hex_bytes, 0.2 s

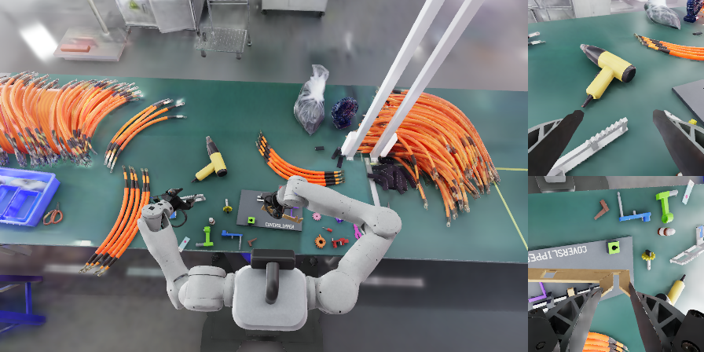R 36 1156 484, -36 92 16, -90 -39 19, 35. L -352 1221 580, 34 59 73, 91 -2 -41, 82. Camera 1395, 1 88 48, 100 -1 0

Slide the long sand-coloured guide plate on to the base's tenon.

74674CABE99E6DF7BEFFF800800800800800800000
